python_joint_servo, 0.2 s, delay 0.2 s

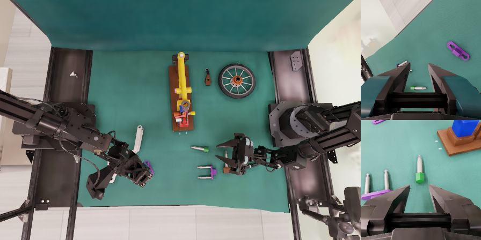R joints 40 8 60 69 -44 -25, -109 -140 50, 16 80 -57, 98 -19 0, 31. L joints -23 -9 38 -29 31 126, -194 132 147, -43 -40 -81, 48 66 -58, 29. Camera -150 25 793, 22 -2 -97, 0 -100 2
right.servo_j([0.705, 0.133, 1.049, 1.206, -0.770, -0.438])
right.gripper.move(0.031)
left.servo_j([-0.400, -0.161, 0.671, -0.500, 0.537, 2.207])
left.gripper.move(0.029)

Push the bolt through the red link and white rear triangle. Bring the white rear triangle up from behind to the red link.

left.servo_j([-0.345, -0.103, 0.651, -0.422, 0.838, 2.187])
left.gripper.move(0.028)
